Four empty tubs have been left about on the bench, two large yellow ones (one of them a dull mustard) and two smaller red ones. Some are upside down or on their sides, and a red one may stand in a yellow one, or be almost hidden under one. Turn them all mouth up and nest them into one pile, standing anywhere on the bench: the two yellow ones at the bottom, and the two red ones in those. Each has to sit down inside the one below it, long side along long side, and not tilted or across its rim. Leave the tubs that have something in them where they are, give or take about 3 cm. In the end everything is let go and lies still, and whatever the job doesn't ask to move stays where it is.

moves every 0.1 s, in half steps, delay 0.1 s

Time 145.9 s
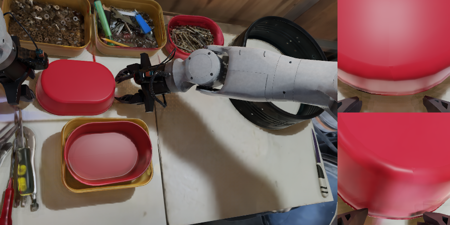C559 R537677329438579503483483597043e620567295 L488678321537593505514499401047e455560264

R479498497 L522498501
R479496497e465482504 L524496500
R480494496e461476505 L524496500
R485492495 L526492501
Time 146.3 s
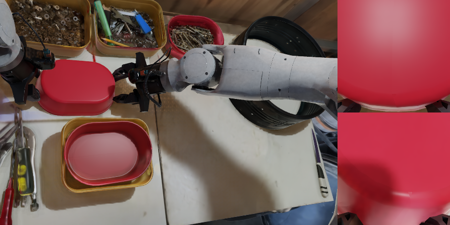C559 R534676328438579503484484597043e616566296 L491678322536593505515499401047e456559264

R483470495 L526472501
R484452493 L524454500
R482414492 L526416501501500494500
R478384490499496506500e517426477 L527388499501500492500
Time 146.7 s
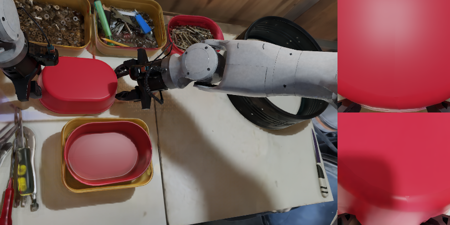C559 R535671329440580503484484597043e616559294 L492672322535594504516499401047e456555262

R486350492510496513500e545412459 L534356502515504491500
R500334489521494518500 L546340501525506489500
R516348483543492526500 L561352496550508487500
R529368480563490530500 L572372495569512487500e430494362
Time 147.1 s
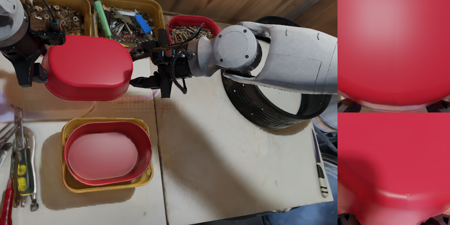C559 R537644329435575513485470594044e627545285 L495645323537591518516513402047e450544248

R542406464565488527500 L584404478572516486500e431534373
R547428468567488526500e609524426 L588422480576518488500
R549452463566486525500e604552434 L591446473572520490500
R552466466564484524500 L593460469572522490500
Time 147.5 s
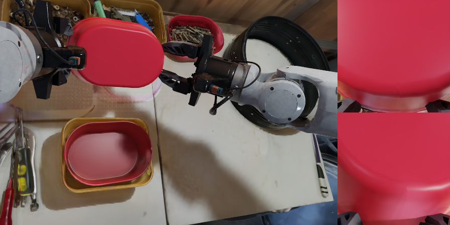C559 R549625328422547541488424564044e649543270 L505627324543567560510563423047e438549226

R554486467562482519500 L592478464568528489500e479566488
R555498470563480517500 L593492463566532490500
R555508474560478513500e538570479 L589504463563538491500
R555516479557476510500e523564493 L585512461560546494500
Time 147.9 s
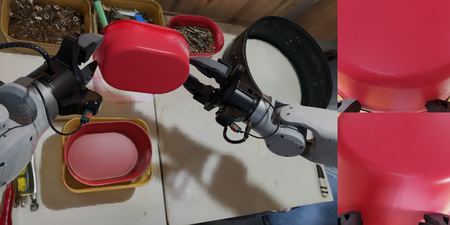C559 R561621324412513546494401516044e662555261 L518621323556526579503595467047e435560226

R546514479558472506500 L574514467557550499500
R540514483558470502500 L565514472556550503500
R532512486559470495500 L555512479555550509500
R528510486559470491500 L547512484557550514500
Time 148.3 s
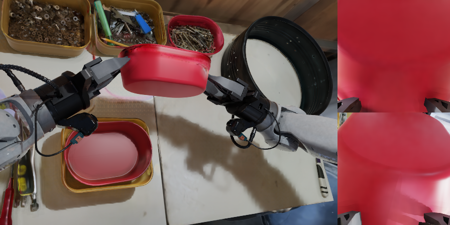C559 R573623321405492529499405470044e663565263 L530622318580494560498599513047e440565245

R519506487559472489500 L537506486559546520500
R514504489560474487500 L530502487559542524500
R505500485562474484500 L520498485560538529500
R499496482565476483500e500496500 L512496483561534531500e534468532
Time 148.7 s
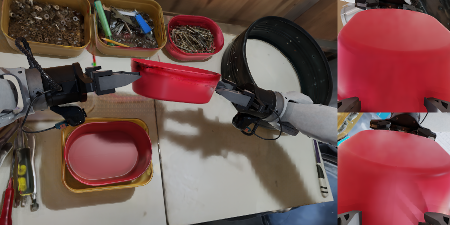C559 R578624318400494506500428431044e660566268 L536624315596490527494583555047e448567257

R485492476567480482500e508488486 L499494473562528532500e519454511
R475490472569484482500 L488496464563524535500
R460492456571486483500 L474500449565516535500
R453498444572488481500 L468502438566510534500
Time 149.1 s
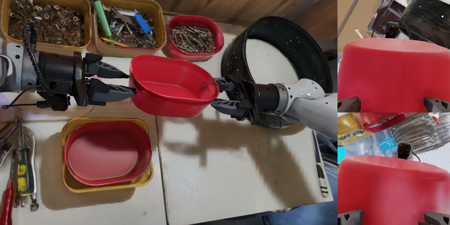C559 R576626312401511493503470405044e661563266 L533625309599508507490545589047e451558257

R436510423564490478500 L454516416558504537500
R422520411560490474500 L441526402552500541500
R419524407536492472500 L435532399525498537500e479438399
R421528408515496472500e488470503 L436536402504496535500e482454402
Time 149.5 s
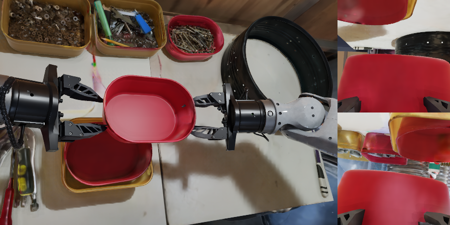C559 R563633298406535497508514401044e662555260 L521631292593536512487503599047e448543244

R441524430507498475500 L455528428499496526500
R456516450503496479500 L472518450497496521500
R476504476502496490500 L489508475497498512500
R488496488 L502498490
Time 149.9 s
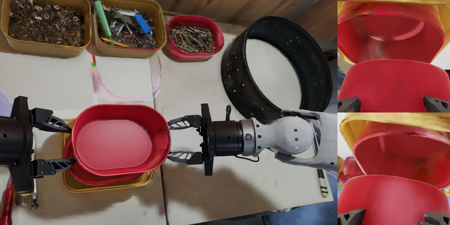C559 R553639286415552498512517402044e659550262 L511638279583553514484500599047e448535232

R494496493 L508496497
R494496493 L508496497
R494496493 L508496497
R494496493 L508496497
R496496494 L508494497
R496496494 L508494497
R494496493 L508496497
R494494493 L508496497
R494494493 L508496497
R494494493 L508496497
R496496494 L508496497
R495518491492496499500 L509520489493496495500
R496542489484492497500 L511546481484492491500
R495536491489492500500 L510538487488494492500
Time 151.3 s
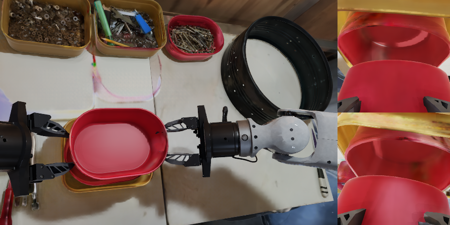C559 R553641285416553497513515402044e657549264 L511640278583554514482502598047e448535233

R495522496 L509520495
R495518498 L508518501
R495524498 L506524501
R493526495 L507526499
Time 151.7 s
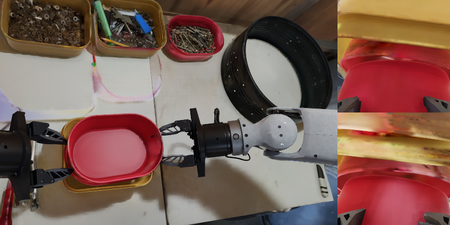C559 R553648285416554492516510402044e654553270 L512648277584553513480508598047e445542236

R493526495 L507524499
R495518496 L508516501
R495510496 L508510501
R496504500 L504506502e491514496
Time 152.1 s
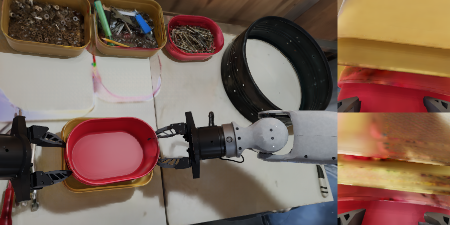C559 R553654285416554492516510402044e653556274 L512653276584553513480508598047e443546238

R497502503 L498502504e491512491
R501500503 L497498503
R506500501 L494498499
R514500502 L487498499
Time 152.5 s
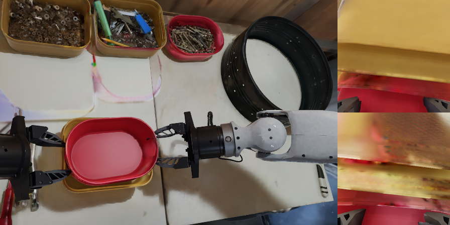C559 R553654285416553491517510402044e652557274 L511654277584552513480508598047e442548238

R519498506 L481500498
R513500506 L487500499
R505500504 L496500500
hold
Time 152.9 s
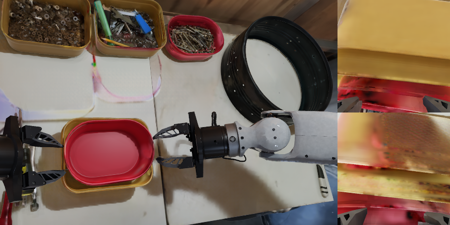C559 R556654285416553491517510402044e654556272 L509654276584552513480508598047e442547237

hold
R501474503 L498474499
R505450504 L496450498
R505422504 L495424498
R507408505 L493408497
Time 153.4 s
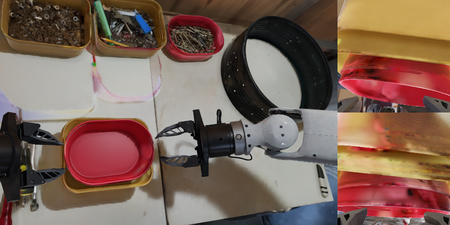C559 R557648285416553490517509402044e656553268 L508647276585552513480509598047e444542234

R503418508 L496422500
R501436507 L498442499e516462459
R498466504 L501470498e506484472
R499488502 L502490501
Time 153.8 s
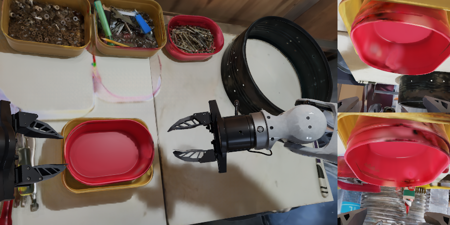C559 R558633286416553491517510402044e659545259 L507633276584552513480508598047e448532227

hold
hold
hold
hold
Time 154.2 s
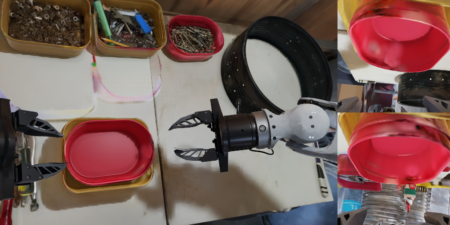C559 R558633286416553491516510402044e659545258 L507632276584552513480508598047e448531226

hold
hold
hold
hold
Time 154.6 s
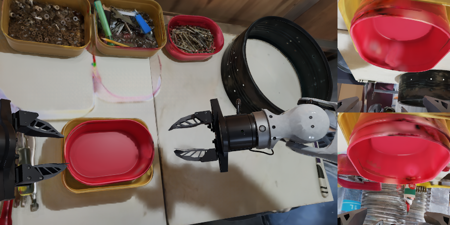C559 R558633286416553491517510402044e659545258 L507632276584552513480508598047e448531226

hold
hold
hold
hold
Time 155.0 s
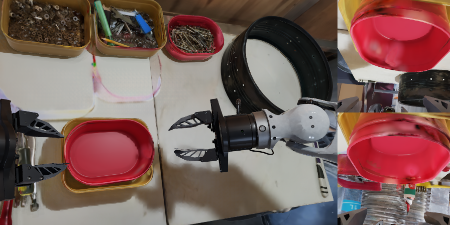C559 R558633286416553491517510402044e659545258 L507632276584552513480508598047e448531226

hold
hold
hold
hold
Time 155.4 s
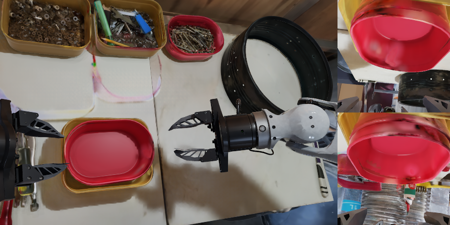C559 R558633286416553491517510402044e659545258 L507632276584552513480508598047e448531226

done
